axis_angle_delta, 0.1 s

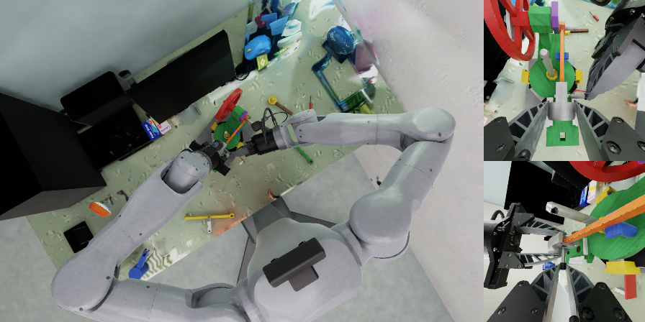R 316 -7 170, 19 91 -36, 15 -39 -91, 8. L 345 31 165, 13 -40 -91, -93 -37 2, 36. Camera 247 5 1154, 4 -2 -100, -50 -87 0

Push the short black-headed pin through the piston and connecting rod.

right position: 0.5 0.0 0.0; rotation: -0.40 -0.62 -0.68 0.2; gripper: 0.0
left gripper: 0.0
